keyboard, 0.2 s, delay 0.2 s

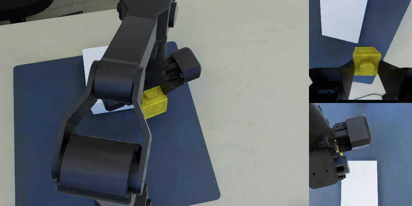R -5 613 351, 0 100 0, 91 0 41, 39. Camera 702, 1 87 48, 100 -1 0

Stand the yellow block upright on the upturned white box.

> a35 f4 w30 e5 x39
